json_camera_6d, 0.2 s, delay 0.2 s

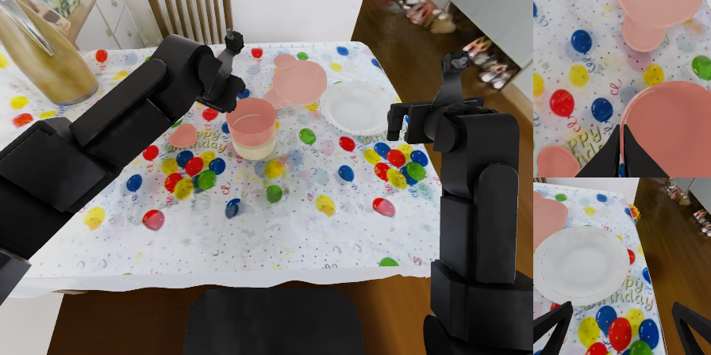R 300 -126 472, 11 -42 90, 99 -4 -14, 99. L -77 -160 524, 25 11 96, 86 43 -27, 3. Base. Camera 473, 0 -50 -86
{"right": {"position": [0.300, -0.126, 0.472], "rotation": [-0.097, -0.907, -0.409, 0.989, -0.042, -0.141], "gripper": 0.099}, "left": {"position": [-0.077, -0.160, 0.524], "rotation": [0.445, -0.895, -0.016, 0.860, 0.433, -0.271], "gripper": 0.003}, "base": [0.000, 0.000, 0.000]}

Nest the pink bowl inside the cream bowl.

{"right": {"position": [0.300, -0.126, 0.472], "rotation": [-0.097, -0.907, -0.409, 0.989, -0.042, -0.142], "gripper": 0.099}, "left": {"position": [-0.074, -0.142, 0.541], "rotation": [0.458, -0.889, -0.002, 0.851, 0.439, -0.288], "gripper": 0.000}, "base": [0.000, 0.000, 0.000]}
